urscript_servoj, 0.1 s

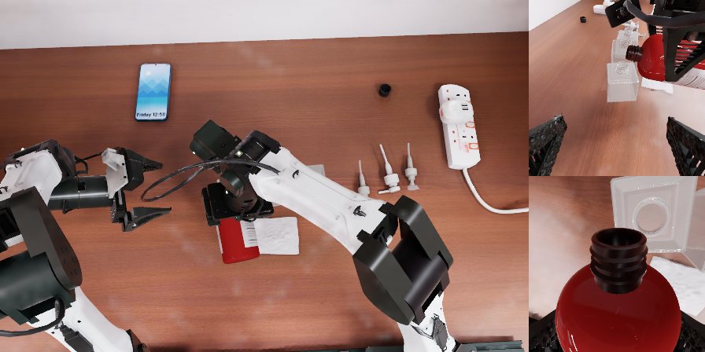R joints 47 119 97 -61 -10 35, 274 85 100, -4 22 -98, 21 -95 -22, 65. L joints 22 113 70 -69 63 114, 323 220 122, 19 -89 -42, -98 -21 1, 86. Camera 12 24 899, 39 0 -92, -3 -100 -1
servoj([0.8190, 2.0794, 1.6979, -1.0561, -0.1759, 0.6105]) # right
rq_move(67) # right
servoj([0.3799, 1.9716, 1.2220, -1.2059, 1.1057, 1.9820]) # left
rq_move(5) # left

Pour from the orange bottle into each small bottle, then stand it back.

servoj([0.8816, 1.8814, 1.4407, -0.8130, 0.0130, 0.6654]) # right
rq_move(99) # right
rq_move(4) # left
